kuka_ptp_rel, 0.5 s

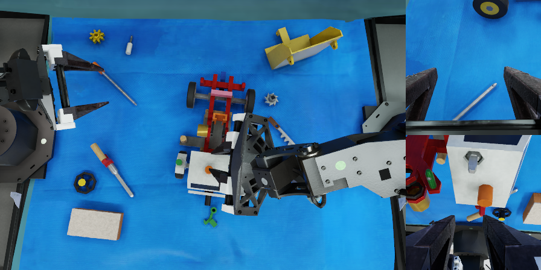R joints 16 5 12 -23 50 -147, -69 -12 167, 16 47 -86, -99 12 -12, 25. L joints 18 -48 75 -26 1 45, 82 219 143, 27 -84 -46, -94 -14 -30, 62. Camera -136 20 657, 23 -1 -97, 1 -100 1

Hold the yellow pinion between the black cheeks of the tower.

R: PTP_REL {A1 0.58, A2 6.25, A3 -10.94, A4 -10.24, A5 12.89, A6 1.41}
R: GRIP(31.8)
L: PTP_REL {A1 14.19, A2 5.88, A3 -5.50, A4 4.95, A5 11.56, A6 4.35}
L: GRIP(63.1)
